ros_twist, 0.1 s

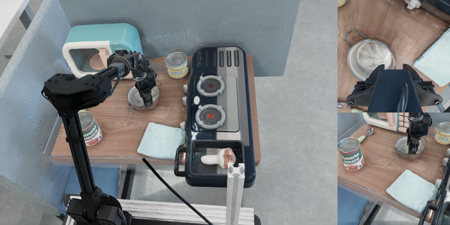R 358 -47 65, 3 1 -100, -91 -42 -3, 31. Camera -205 -248 744, 59 15 -79, 8 -99 -13

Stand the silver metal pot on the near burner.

twist: {linear: {x: 0.000, y: 0.000, z: 0.000}, angular: {x: 0.00, y: 0.00, z: 0.00}}
gripper: {position: 0.030}
